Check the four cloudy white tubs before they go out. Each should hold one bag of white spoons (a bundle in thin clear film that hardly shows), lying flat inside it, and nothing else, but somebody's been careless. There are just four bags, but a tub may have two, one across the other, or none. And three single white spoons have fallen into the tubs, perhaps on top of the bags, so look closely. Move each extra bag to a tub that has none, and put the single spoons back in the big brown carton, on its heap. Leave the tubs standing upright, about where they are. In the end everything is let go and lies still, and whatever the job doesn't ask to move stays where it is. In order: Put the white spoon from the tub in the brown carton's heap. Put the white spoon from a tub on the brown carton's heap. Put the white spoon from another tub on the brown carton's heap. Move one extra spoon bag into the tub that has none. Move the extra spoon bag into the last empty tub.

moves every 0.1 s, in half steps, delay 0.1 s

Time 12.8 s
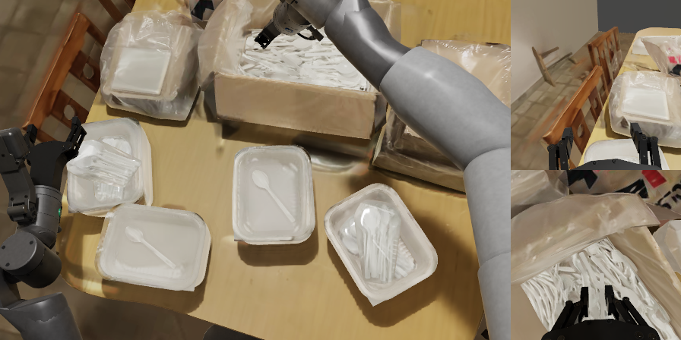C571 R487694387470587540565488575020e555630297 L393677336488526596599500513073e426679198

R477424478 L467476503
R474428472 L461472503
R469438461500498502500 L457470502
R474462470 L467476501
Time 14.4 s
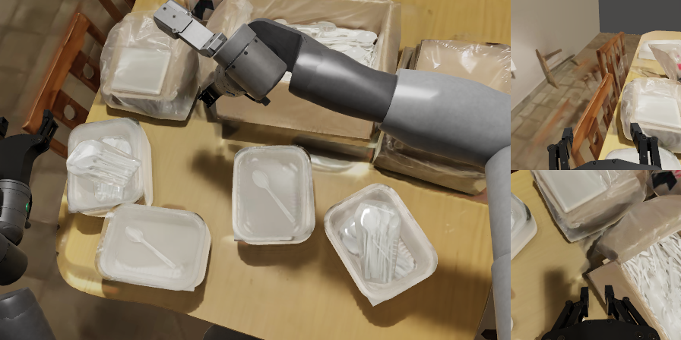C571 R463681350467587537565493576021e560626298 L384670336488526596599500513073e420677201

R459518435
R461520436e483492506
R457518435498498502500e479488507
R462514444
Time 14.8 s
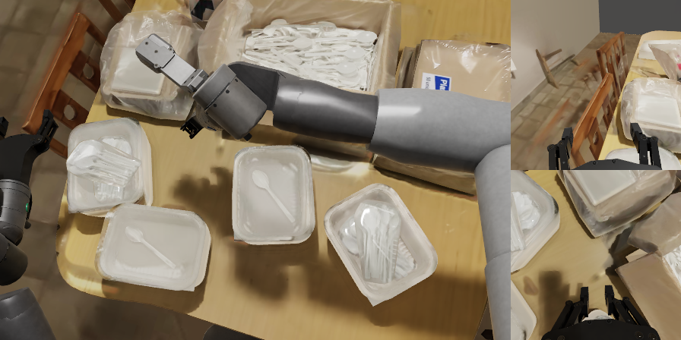C571 R456685338465587536565495576021e557628297 L384670336488526596599500513073e420677201

R460514440500496502500
R459518435
R461520436
R459518435496498501500
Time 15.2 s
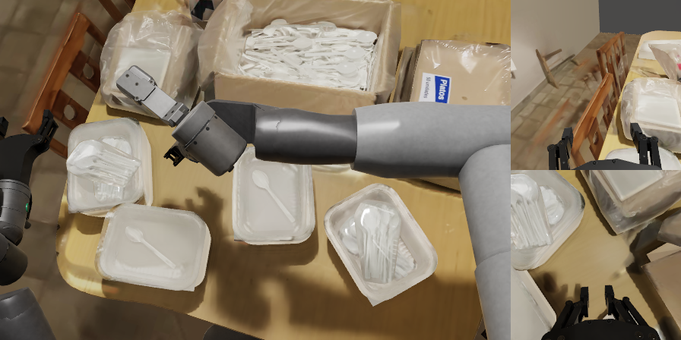C571 R449687327465586536564495577021e552629297 L384670336488526596599500513073e420677201

R459518435e466504499
R460518438e464500499
R460516438
R460514438500498502500
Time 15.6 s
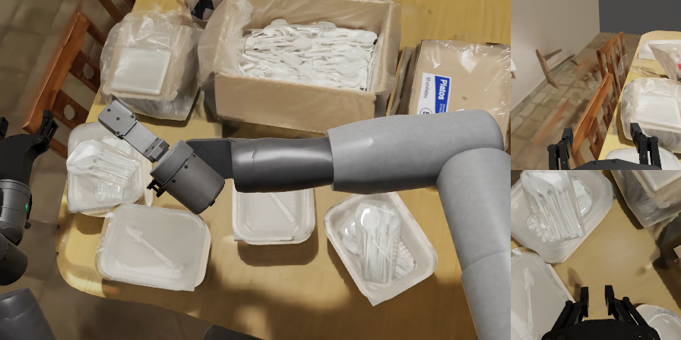C571 R441691315464587534564496577021e545631297 L384670336488526596599500513073e420677201

R461518436
R463520436
R460522438498498502500e456496494
R462524440e458490496
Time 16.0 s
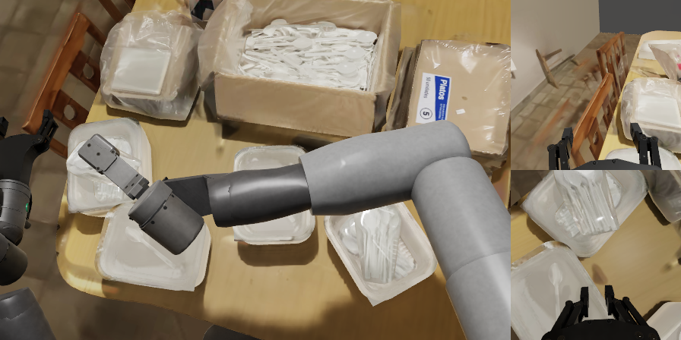C571 R433694303463587533564498577021e537634295 L384670336488526596599500513073e420677201

R478512469
R480514471
R480518473500500502500
R479522463e474492496
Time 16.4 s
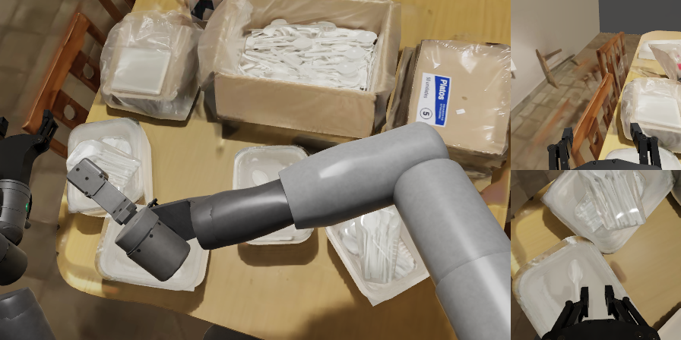C571 R429698296462587533563498577021e531633294 L384670336488526596599500513073e420677201

R487514478e482482501
R491512491
R493516495
R493518491
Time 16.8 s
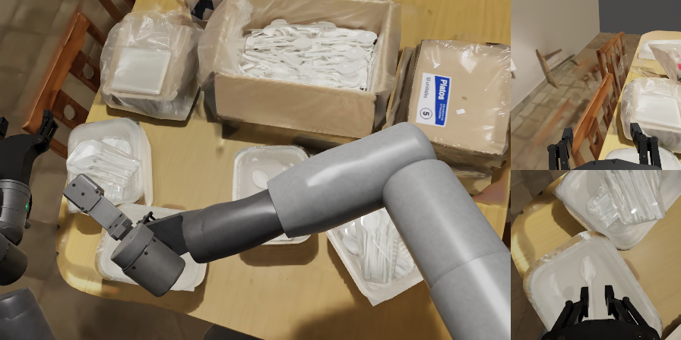C571 R426701292462587532563499578021e528632293 L384670336488526596599500513073e420677201

R493516491
R495514491e492490501
R495514493e492488503
R494510497
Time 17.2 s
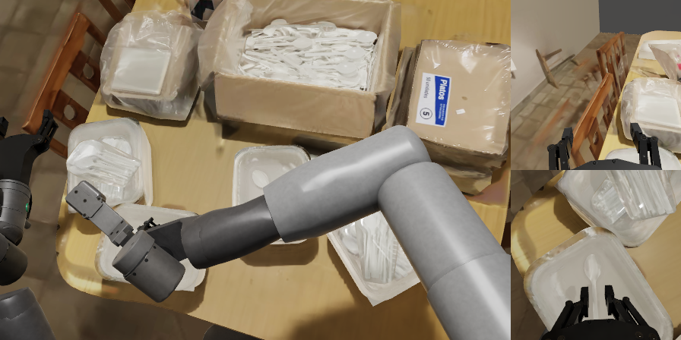C571 R426705290462587532563499578021e527633292 L384670336488526596599500513073e420677201

R495510495500498502500
R495506495
R498504498
hold
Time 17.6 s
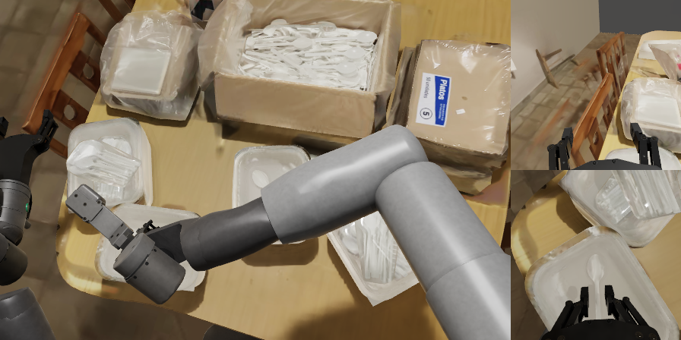C571 R425706289461587531562500578021e526632292 L384670336488526596599500513073e420677201

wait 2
R500506500
R500512500
R500514500
R500514500
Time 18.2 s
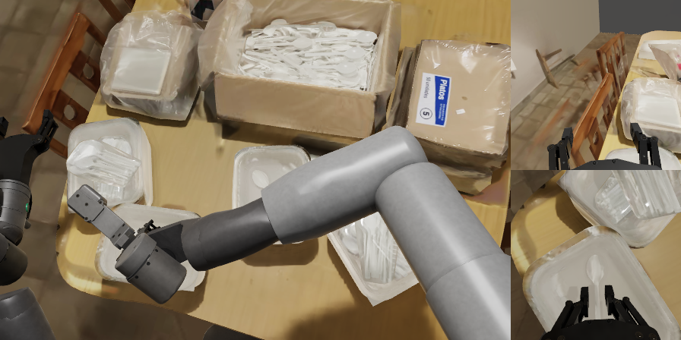C571 R425707290461586532562500578021e526633292 L384670336488526596599500513073e420677201

R500514500
R500514500
R498514500500502500500
R498514498
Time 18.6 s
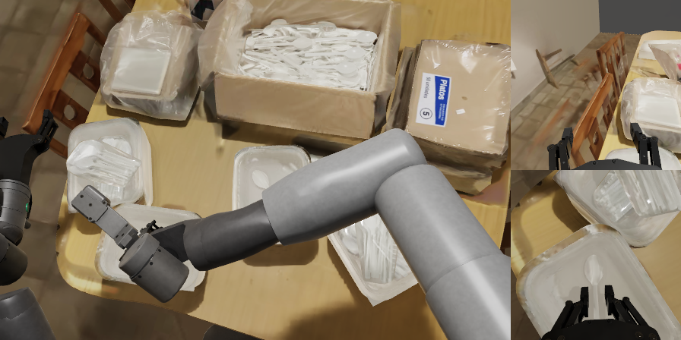C571 R425710290461586532563500578021e526634291 L384670336488526596599500513073e420677201

R498514498
R500514500
R500510500
R498510498
